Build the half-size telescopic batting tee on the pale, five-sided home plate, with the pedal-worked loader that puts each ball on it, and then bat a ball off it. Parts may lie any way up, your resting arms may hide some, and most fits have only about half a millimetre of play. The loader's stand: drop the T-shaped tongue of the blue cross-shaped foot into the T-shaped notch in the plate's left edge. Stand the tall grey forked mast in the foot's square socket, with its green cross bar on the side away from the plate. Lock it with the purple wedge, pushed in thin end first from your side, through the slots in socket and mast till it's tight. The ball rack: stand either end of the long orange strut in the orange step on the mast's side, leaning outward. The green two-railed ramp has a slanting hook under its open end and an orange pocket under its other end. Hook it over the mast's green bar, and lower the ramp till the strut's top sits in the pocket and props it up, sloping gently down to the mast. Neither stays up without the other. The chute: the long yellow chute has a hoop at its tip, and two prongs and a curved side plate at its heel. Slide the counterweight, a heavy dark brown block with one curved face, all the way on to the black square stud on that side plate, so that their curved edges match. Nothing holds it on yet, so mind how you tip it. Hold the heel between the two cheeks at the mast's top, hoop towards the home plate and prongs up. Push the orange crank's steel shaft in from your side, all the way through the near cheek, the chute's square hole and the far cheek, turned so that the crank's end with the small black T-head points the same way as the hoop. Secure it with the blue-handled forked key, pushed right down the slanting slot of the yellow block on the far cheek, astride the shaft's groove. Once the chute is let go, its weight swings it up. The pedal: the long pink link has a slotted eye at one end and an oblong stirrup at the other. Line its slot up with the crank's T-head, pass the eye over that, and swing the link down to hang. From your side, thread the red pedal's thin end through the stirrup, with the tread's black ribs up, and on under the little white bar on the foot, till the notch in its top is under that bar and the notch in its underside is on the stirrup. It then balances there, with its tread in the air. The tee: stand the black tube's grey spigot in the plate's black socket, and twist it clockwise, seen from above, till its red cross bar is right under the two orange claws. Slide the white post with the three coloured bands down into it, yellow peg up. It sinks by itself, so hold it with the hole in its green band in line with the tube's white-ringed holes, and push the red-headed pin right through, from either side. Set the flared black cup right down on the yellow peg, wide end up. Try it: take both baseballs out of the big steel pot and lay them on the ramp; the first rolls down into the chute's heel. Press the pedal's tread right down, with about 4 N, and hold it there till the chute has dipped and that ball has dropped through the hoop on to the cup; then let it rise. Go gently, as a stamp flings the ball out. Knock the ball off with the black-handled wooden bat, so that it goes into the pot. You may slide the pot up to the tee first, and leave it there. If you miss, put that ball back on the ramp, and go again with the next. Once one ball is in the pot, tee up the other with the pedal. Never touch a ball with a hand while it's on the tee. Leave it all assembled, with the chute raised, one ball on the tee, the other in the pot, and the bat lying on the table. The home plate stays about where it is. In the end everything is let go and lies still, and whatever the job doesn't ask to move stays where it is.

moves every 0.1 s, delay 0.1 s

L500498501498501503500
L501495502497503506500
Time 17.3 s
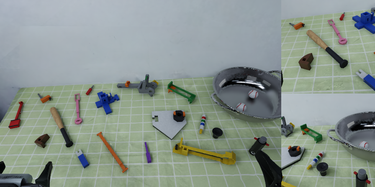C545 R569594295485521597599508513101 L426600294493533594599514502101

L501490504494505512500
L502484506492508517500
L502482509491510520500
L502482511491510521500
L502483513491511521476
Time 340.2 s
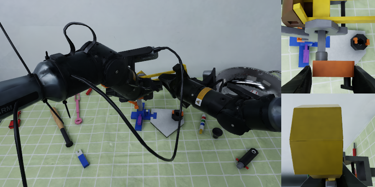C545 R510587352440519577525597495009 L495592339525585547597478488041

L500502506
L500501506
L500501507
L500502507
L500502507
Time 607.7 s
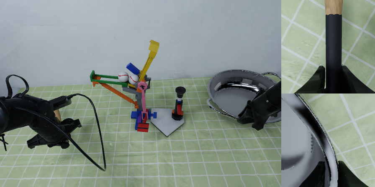C545 R574624336472594520453504412010 L430623323487596524589501546015

R484501478497494501491 L517480475499515499490
R482501476497494500491 L519478472499516499490
R485501479497495500491 L517482477499514500490
R485501478498494501491 L517481475499514500490
R485501477498494501491 L518480473499515500490
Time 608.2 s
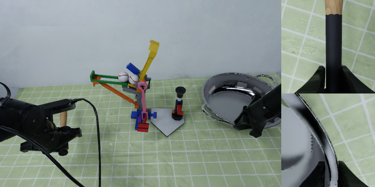C545 R569624330471594518459504409010 L436616313492596526596501527015

R486501479498494500491 L516482476499513499490
R487501481497495500491 L515484477499513499490
R489501483497495500491 L514485479499512499490
R490501483497496500491 L513486481499511499490
R491501484498496500491 L511488483499509499490
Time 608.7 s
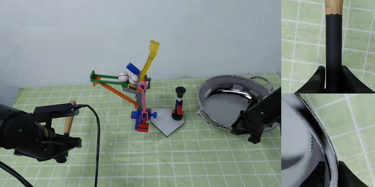C545 R565624326470594516463504407010 L440609305496596527599501511015

R492501485498496500491 L510490486499508499490
R494501486498496500491 L509491488500507499490
R494501487498496501491 L508492489500506499490
R494501487497497501491 L508493490499505499490
R494501487497497501491 L508493490499505499490
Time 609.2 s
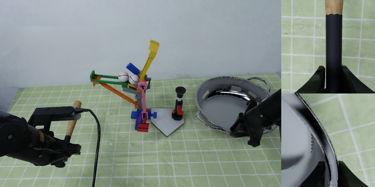C545 R564624324470594516465505406010 L443606301498596527600501502015

R494501487497497500491 L508493490499505499490
R494501487497497500491 L507493492500504499490
R494501488497497501491 L506494495500503499490
R495501489497498501491 L505495497
R496501489497498500491 L504496498
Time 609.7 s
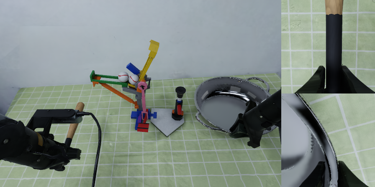C545 R563624323470594516466505406010 L444605298499596527600502498015

R496501490497498500491 L504496498
R497501492 L504496498
R498501494 L504496499
R499501495 L503497500
R499501496 L502498501
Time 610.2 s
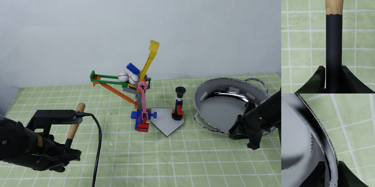C545 R562624322469594515467504406010 L444604298499597526600502497015

R500501496 L501498501
R500501497
R500501498
R500501498
R500501498
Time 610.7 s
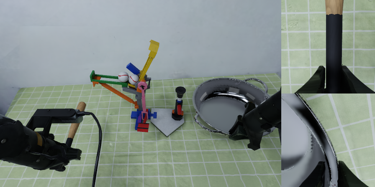C545 R562624322469594514468504405010 L445604298500596527600501497015

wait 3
R497501496500499500491
R495501492500498500491
R493501490
R493500492500497500491
R494500494
R494499495501497500491
R494499495502497500491
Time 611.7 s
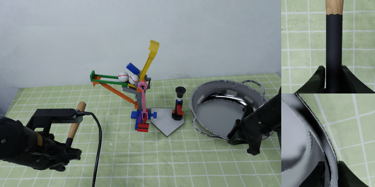C545 R560624318468594511470501405011 L445604298500596527600501497015

R495500496502498500491
R497499499
R498499502
R499499503
R500499504
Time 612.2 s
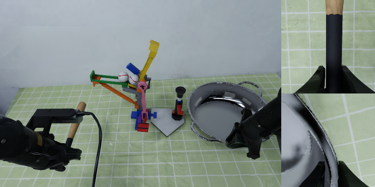C545 R558624315468594510472500404011 L445604298500596527600501497015

R500500504
R500499504
R500499504
R501500504
R501500505
R501500505
R501499505
R501500504
R501500504502500500527
R501500504502500499527
R501499505502500500519
R502497509503502500500
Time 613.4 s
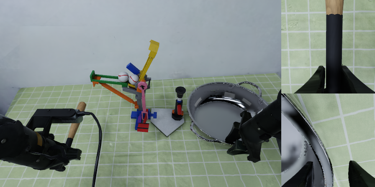C545 R558625313468594508475500403035 L445604298500596527600501497015

R502497509503502500500
R502497508
R501497506
R501498504
R501499502
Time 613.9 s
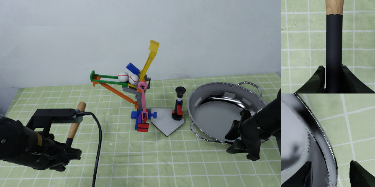C545 R557624314468594510475501403036 L445604298500596527600501497015

hold
hold
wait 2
R502494500
R504488499
R507477497
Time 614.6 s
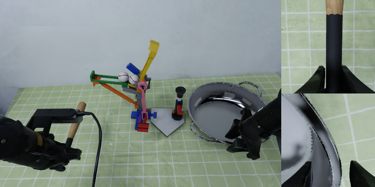C545 R558623316468594511473502404036 L445604298500596527600501497015

R509468493
R505467493499495497464
R500469494499491495464
R489477498500485491479
R480483501501480489500
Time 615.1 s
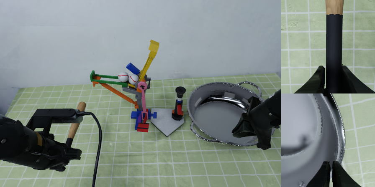C545 R559612317469594512477505403001 L445604298500596527600501497015

R474488503502478488500
R472492504502478487500
R469497504503478486500
R467499505504478486500
R465500506505479486500
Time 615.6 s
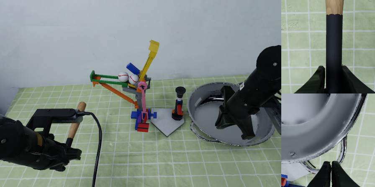C545 R546607320480597511508512401000 L445604298500596527600501497015

R464501506506480487500
R475502503504486490500
R474502503505487491500
R470502504506486491500
R471502504506486492500
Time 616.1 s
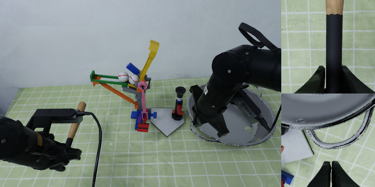C545 R532607322490598515533517407000 L445604298500596527600501497015

R468503504507486492500
R465503504508486492500
R468503505508487493500
R465503505509487494500
R462503505509487495500
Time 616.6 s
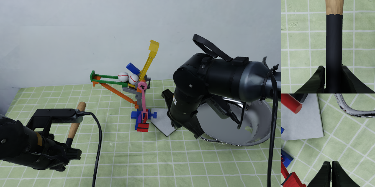C545 R517608323495598522552521417000 L445604298500596527600501497015

R465502505509488495500
R466503506509489496500
R470503508508491496500
R473503508507492496500
R482501506505494497500
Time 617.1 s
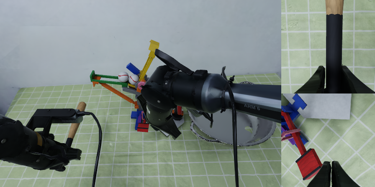C545 R503610325495595530564526428000 L445604298500596527600501497015

R489502508503496498500
R492502511502498498500
R493503512502498498500
R496503510502498497500
R499503509501498497500
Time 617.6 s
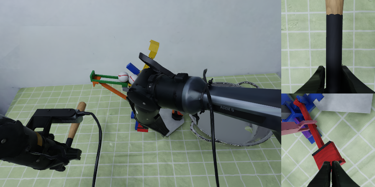C545 R497611328494594533567528431000 L445604298500596527600501497015

R500502509501498497500
R500502509501498497500
R500502509501499497500
R501502506
R503501504
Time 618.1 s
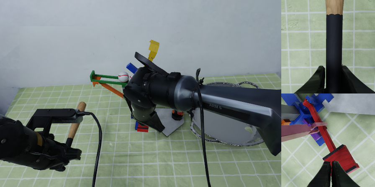C545 R494612332494594534567529432000 L445604298500596527600501497015

R504500502501499497500
R505500501501499497500
R505500501501499497500
R505500501
R504500500
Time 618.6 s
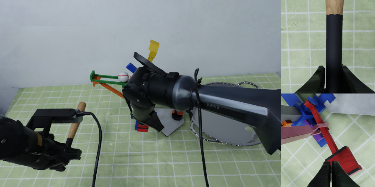C545 R494613333494594534567529432000 L445604298500596527600501497015

R503500500
R502501499
hold
hold
hold
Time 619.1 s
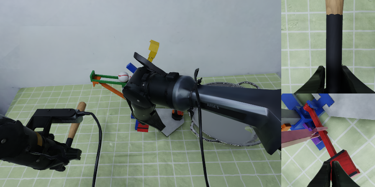C545 R495613333496594535568528432000 L445604298500596527600501497015

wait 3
R499501500
R498503500
R498508499499500500500
R497512498
R497514498499500499500
R496513498
R496511499
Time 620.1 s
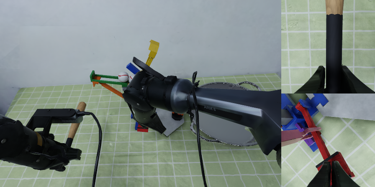C545 R496616332498594533569525432000 L445604298500596527600501497015

R496509499
R496509499
R496509498
R496509498
R496510498
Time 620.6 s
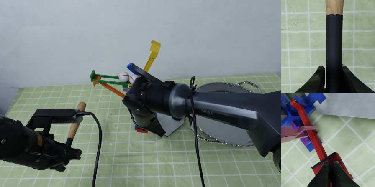C545 R496618331498594533569525433000 L445604298500596527600501497015

R496511498
R497512498
R498513497
R498515497
R498515497
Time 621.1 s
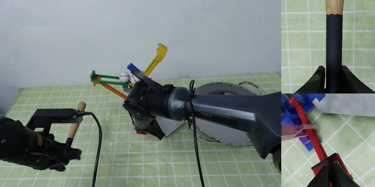C545 R495620331497594534569526433000 L445604298500596527600501497015

R497514498
R497513498
R497512499
R496512499
R496512499
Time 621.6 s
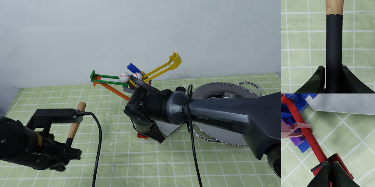C545 R496624330498594534569525432000 L445604298500596527600501497015

R496512499
R497512499
R497512499
R497512500
R496512500
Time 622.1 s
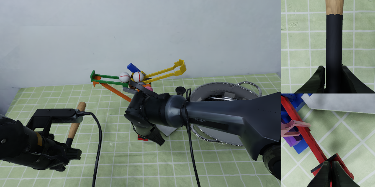C545 R495627330498594534569525433000 L445604298500596527600501497015

R496512500
R497510500
R497509500
R497506500
R497505500
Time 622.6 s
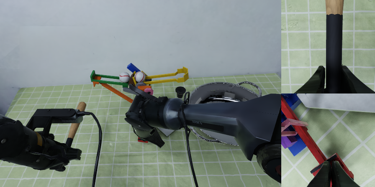C545 R495630330498594533569525432000 L445604298500596527600501497015

R497504500
R497504500
R497504500
R498503500
R498502500
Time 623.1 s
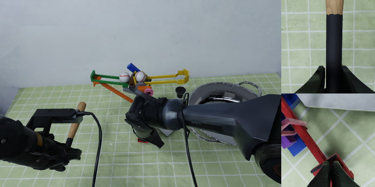C545 R495630330498594533569526432000 L445604298500596527600501497015

hold
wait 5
R500501500
R500502500
R500504500
R500505500
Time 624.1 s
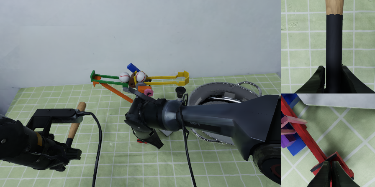C545 R495631330498594533568526432000 L445604298500596527600501497015

R501505500
R501505500
R501505499
R502505499
R502504499
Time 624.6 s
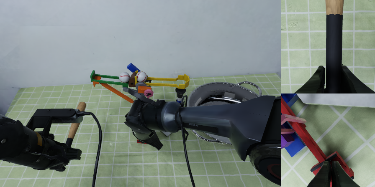C545 R494633330497594534568526432000 L445604298500596527600501497015

R502505499
R501505500
R501506500
R501505500
R502505499
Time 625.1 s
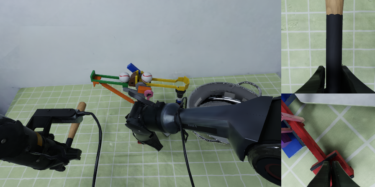C545 R494634330497594534568526432000 L445604298500596527600501497015

R502505499
R502505499
R502505499
R502505499
R502505499
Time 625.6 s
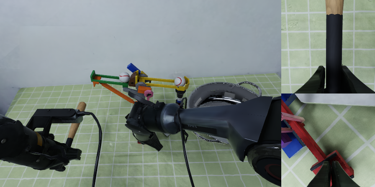C545 R494634330497594534568527432000 L445604298500596527600501497015

R502505499
R502504499
R502504499
R502504499
R502504499
R502503499
R502503499
R502503499
R500500500
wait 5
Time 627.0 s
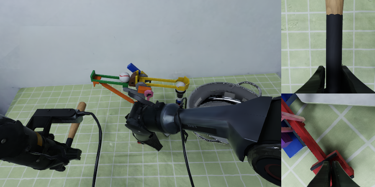C545 R494634330497594534568527432000 L445604298500596527600501497015

hold
hold
R500498500
R501497499
R501493499
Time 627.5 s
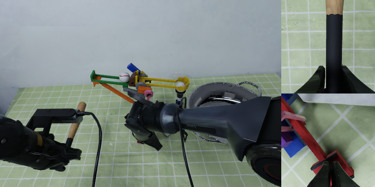C545 R494634330497594534569527433000 L445604298500596527600501497015

R502490499
R502486498
R503483498
R502480499
R501477501
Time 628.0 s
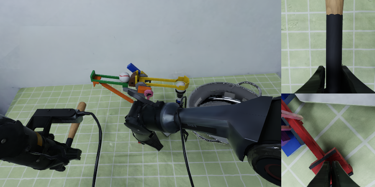C545 R495633329498595533569525432000 L445604298500596527600501497015

R500476502
R500476502
R500476502
R500476502
R500476503
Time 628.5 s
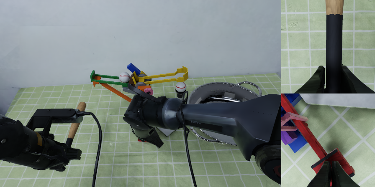C545 R495629329498595532570524432000 L445604298500596527600501497015

R501476503
R501476504
R502476505
R502476505
R502476506
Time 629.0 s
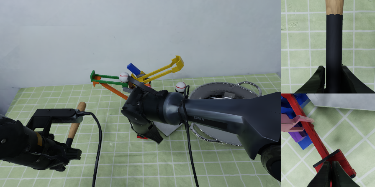C545 R494624330498595532570524433000 L445604298500596527600501497015

R503476505
R503475504
R503476502
R502477501
R502482501
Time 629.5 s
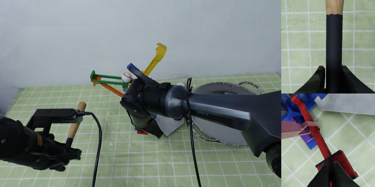C545 R494619331498594533570525433000 L445604298500596527600501497015

R502485500
R502487501
R501487501
R501487501
R501487501
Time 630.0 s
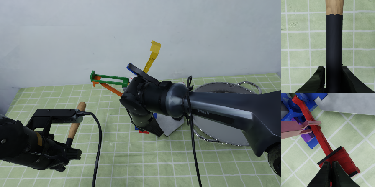C545 R494618331498595532570524433000 L445604298500596527600501497015

R501489501
R501493501
R501497501
hold
hold
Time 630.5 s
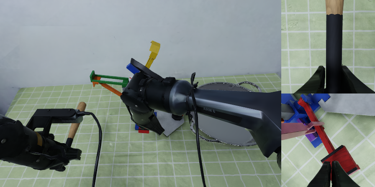C545 R495615331497594534569526433000 L445604298500596527600501497015

hold
R501498495
R502497489
R507493479500499501500
R512491472501498501500
R520486475502493502500 L508499497500501498490
R526482482504490504500 L515498494499501496490
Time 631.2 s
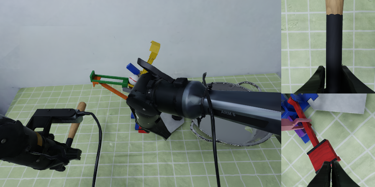C545 R499611325497594533569526433000 L445604298500596527600501496015

R523484490505489504500 L516497493499501495490
R525485492505489504500 L525495489499501493490
R528485491505488505500 L533494486499502491490
R528486490505488505500 L535493485499502491490
R529487489506489506500 L536493485498501490490
